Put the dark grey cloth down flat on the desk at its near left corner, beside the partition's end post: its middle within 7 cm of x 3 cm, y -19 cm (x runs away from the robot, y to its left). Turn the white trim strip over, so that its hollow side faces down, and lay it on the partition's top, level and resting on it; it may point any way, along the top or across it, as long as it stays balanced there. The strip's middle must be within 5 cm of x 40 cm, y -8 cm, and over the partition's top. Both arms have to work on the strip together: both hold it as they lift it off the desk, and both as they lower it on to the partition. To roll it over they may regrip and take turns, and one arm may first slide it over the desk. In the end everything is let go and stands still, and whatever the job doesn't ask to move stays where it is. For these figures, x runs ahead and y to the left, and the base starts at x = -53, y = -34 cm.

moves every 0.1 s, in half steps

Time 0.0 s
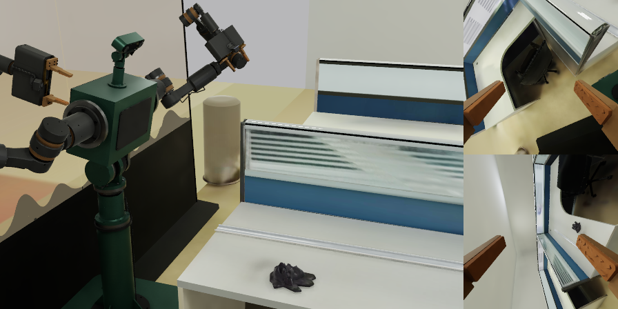C520 R390584607590526466475596509072e280619600 L510608812560577479428542445072e496604876 E500538

B505500502
R497500503 B510500500
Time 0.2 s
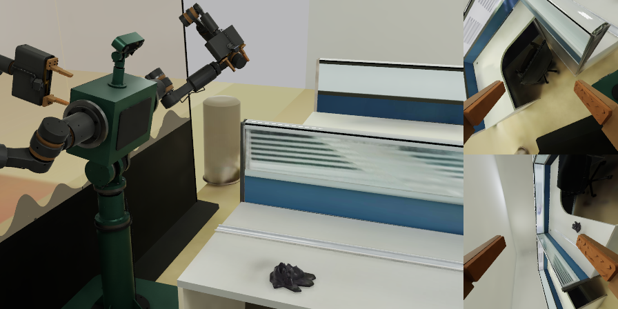C520 R390584607590526466475596509072e280619600 L510608813560577479428542445072e496604876 E500538

R497500503 B515500499
R499500503 B518500499
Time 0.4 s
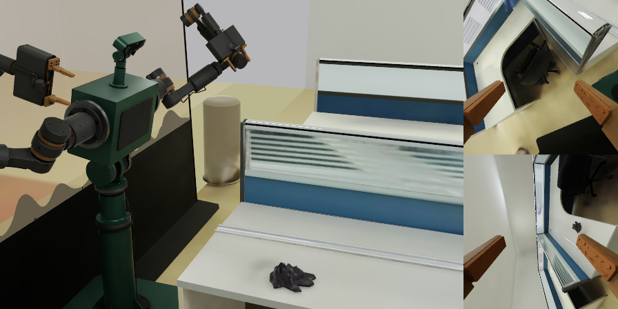C520 R391584606590526466475596509072e281619599 L511608812560577479428542445072e497604875 E500538

B520500499
B520500499
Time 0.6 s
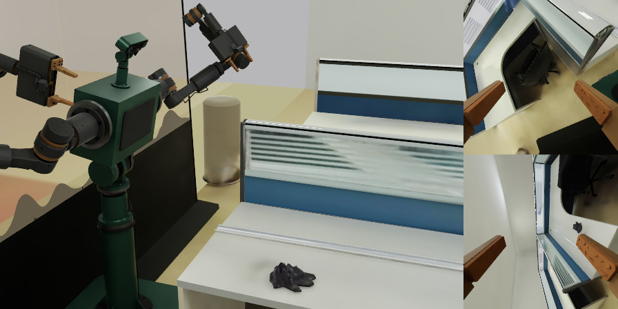C520 R394584605590526466475596509072e284619598 L514608811560577479428542445072e500604874 E500538

B520500498
B520500498
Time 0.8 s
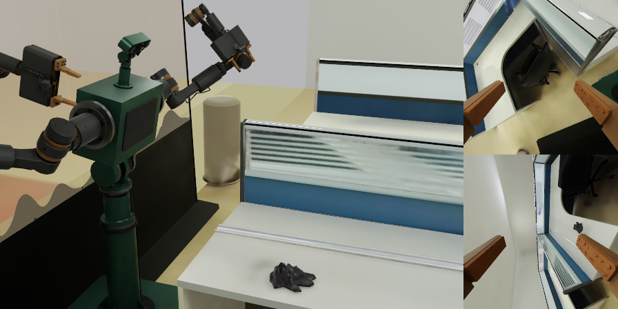C520 R396584604590526466475596509072e286619598 L516608810560577479428542445072e502604873 E500538

B520500498
B520500498
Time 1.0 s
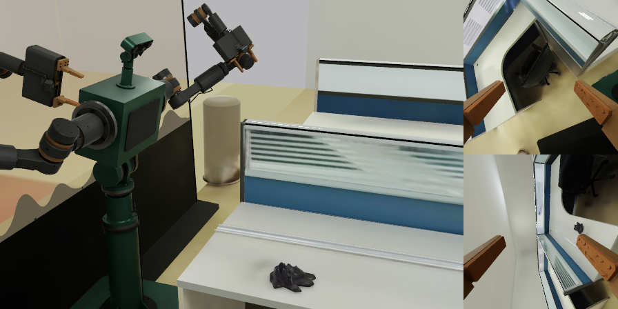C520 R398584604590526466475596509072e288619597 L519608809560577479428542445072e505604872 E500538

B520500498
B520500498
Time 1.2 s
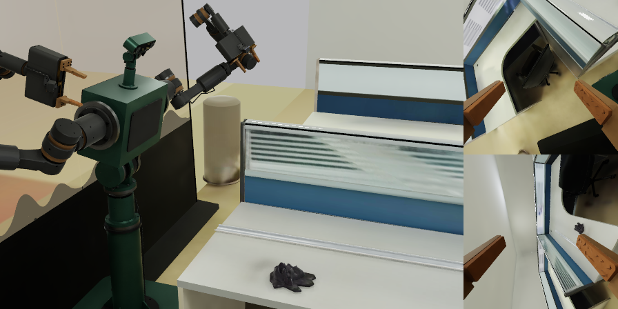C520 R400584603590526466475596509072e290619596 L521608808560577479428542445072e507604871 E500538

B520500498
B520500498
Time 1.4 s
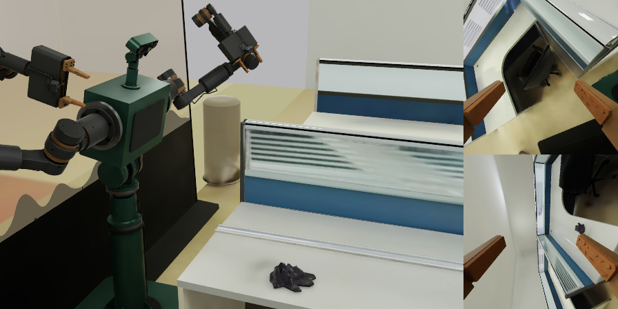C520 R403584602590526466475596509072e293619596 L524608807560577479428542445072e510604870 E500538

B520500498
B520500498
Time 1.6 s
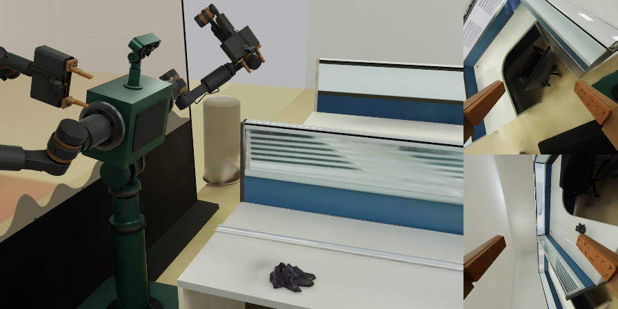C520 R405584601590526466475596509072e295619595 L526608806560577479427542445072e512604869 E500538

B520500498
B520500498
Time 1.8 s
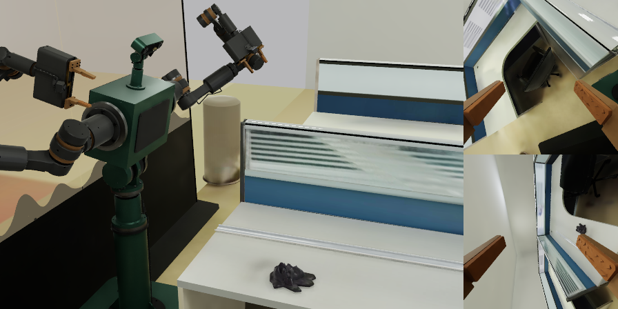C520 R407584600590526466475596510072e297619594 L528608805560577479427542446072e515604868 E500538

B520500498
B520500498
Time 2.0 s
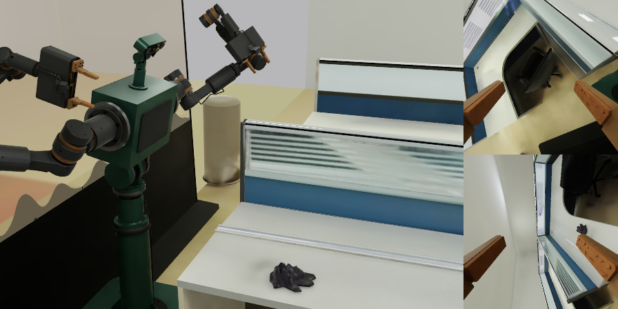C520 R409584599590526465475596510072e299619594 L531608804560577479427542446072e518604867 E500538

B520500498
B520500498
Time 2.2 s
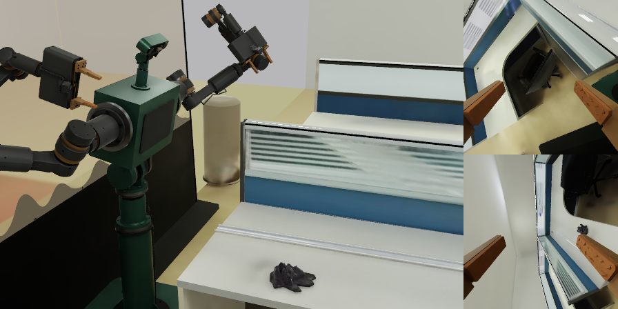C520 R411584598590526465475596510072e301619593 L533608803560577479427542446072e520604866 E500538

B520500498
B520500498
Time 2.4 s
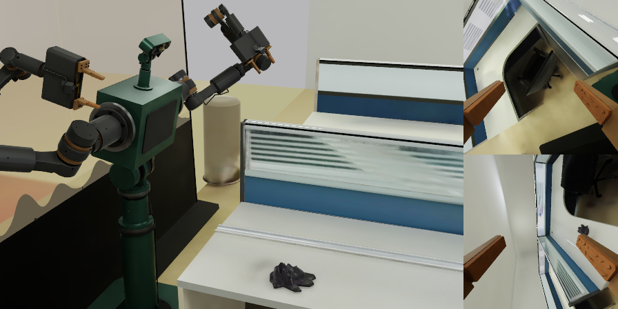C520 R413584598590526465475596510072e303619592 L536608802560577479427542446072e523604865 E500538

B520500498
B520500498
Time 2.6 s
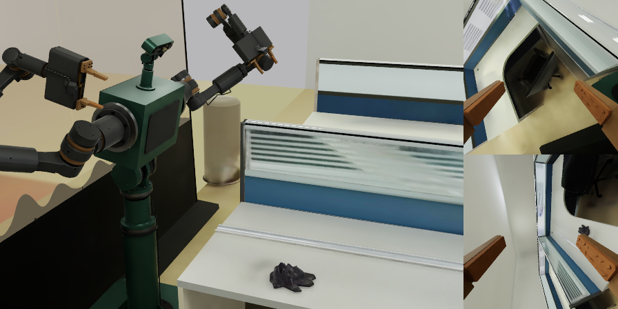C520 R415584597590526465475596510072e305619592 L538608801560577478427542446072e525604864 E500538

B520500498
B521500498
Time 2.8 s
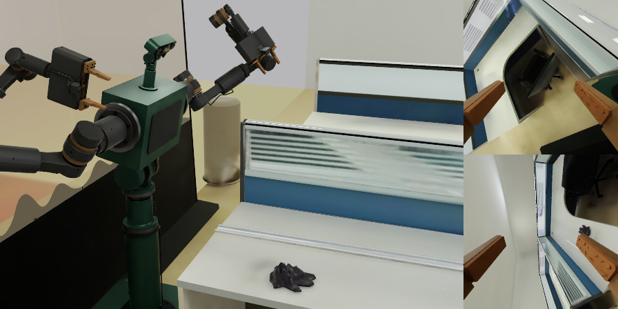C520 R417584596590526465476596510072e307619591 L541608800560577478427542446072e528604863 E500538

B521499498
B521499498
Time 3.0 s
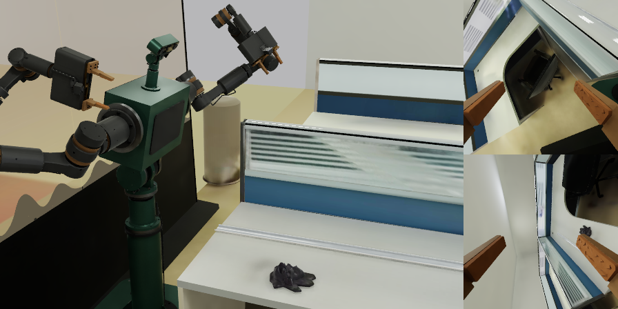C520 R420584595590526465476596510072e309619590 L543608799560577478427542446072e531604862 E500538

B520499498
B520499498
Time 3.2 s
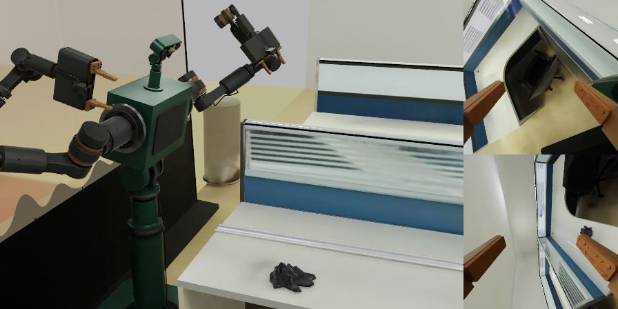C520 R422584594590526464476596510072e312619590 L546608797560577478427542446072e533604861 E500538

B520500498
B520500498
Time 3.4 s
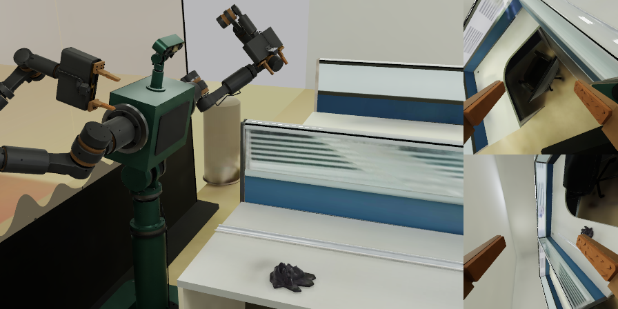C520 R424584593590526464476596510072e314619589 L548608796560577478427542447072e536604860 E500538

B515500498
B510499499
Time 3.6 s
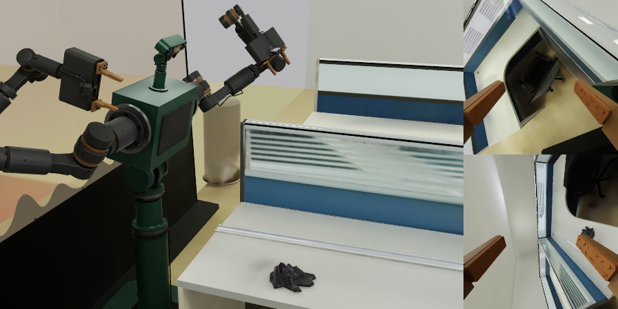C520 R426584592590526464476596510072e315619588 L550608795560577478427542447072e538604859 E500538

B505499499
hold
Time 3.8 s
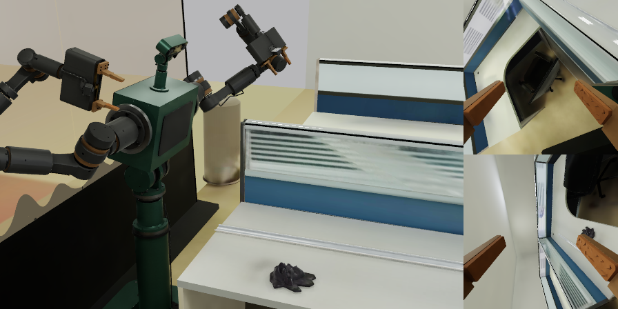C520 R426584592590526464476596510072e316619588 L551608795560577478426542447072e538604858 E500538

hold
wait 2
R516504507499498503500 L499502487
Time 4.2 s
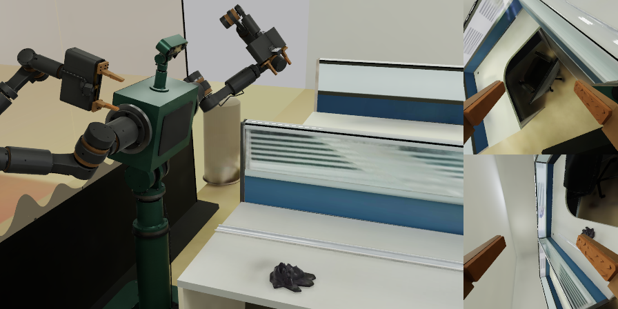C520 R426584593590526464475596510072e316618588 L551608795560577478427542447072e539604858 E500538

R531508514497496503500 L497504475500502504500
R559522520495492508500e518456487 L494510455498502507500
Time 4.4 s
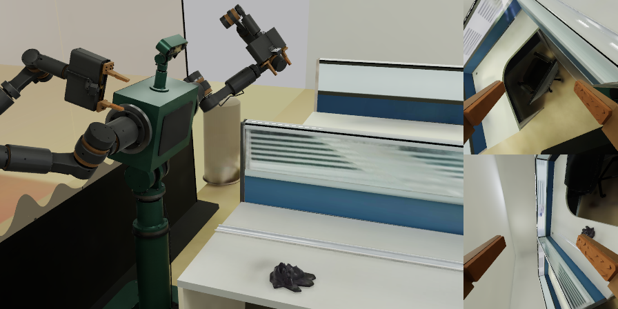C520 R431585594590527466474596507072e316615588 L551608791559578477426540447072e539603856 E500538

R581534527492490512500e525436486 L493514438499502509500
R607550532489486515500 L489520427500504511500
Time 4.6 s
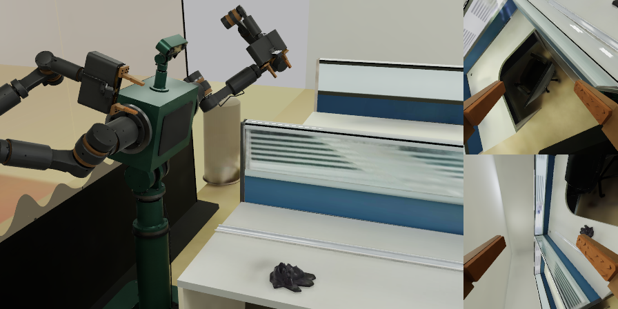C520 R441588598591529469470595502072e319608588 L550610784556579476424537447072e541602852 E500538

R620560533487482516500 L485522422499504513500
R616568528487482516500 L485522428500502511500
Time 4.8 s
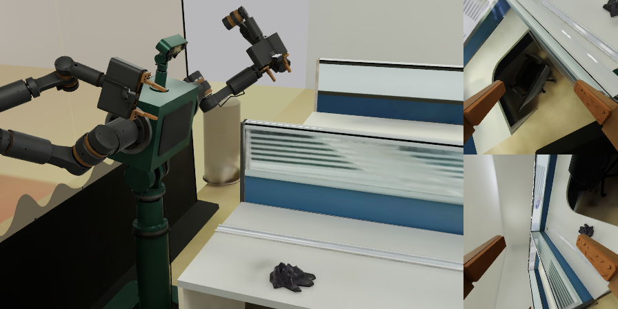C520 R450592601591531473467594497072e321600589 L549612778552581475422534448072e542601848 E500538

R610568524484484515500 L486522435500500511500
R593564520486486514500 L487522445501500508500
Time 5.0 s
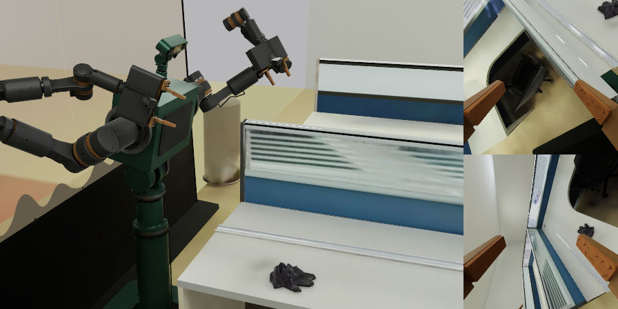C520 R465600604591534477463592487072e327586593 L547615770549584474420530448072e544599841 E500538

R579560517488486513500 L488520453501502508500
R565548514488488509500 L488516464500502506500
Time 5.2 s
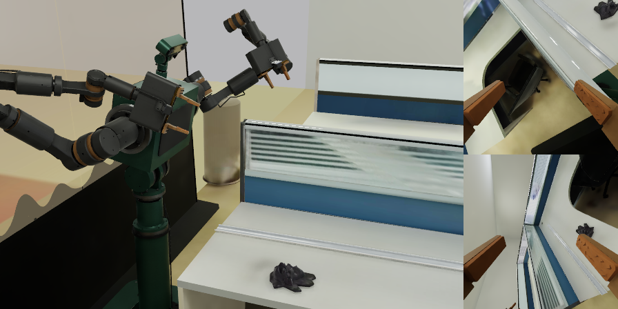C520 R473605606592535481461590481072e333577598 L546616765546585474419528448072e545599838 E500538

R555542509490492508500 L491514471500500504500
R545536506492494507500 L493512475500500504500
